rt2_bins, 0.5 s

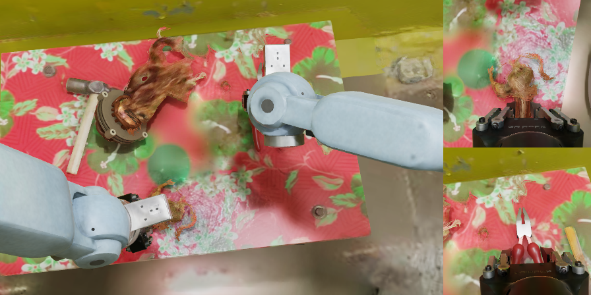R 546 -115 20, 40 -5 -91, -12 -99 0, 49. L 346 132 25, 20 -15 -97, -97 -14 -18, 24. Camera 121 34 1080, 31 -5 -95, -15 -99 0

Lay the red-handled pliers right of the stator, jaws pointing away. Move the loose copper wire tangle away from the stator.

0 128 128 127 128 128 128 245 127 128 128 128 128 128 255
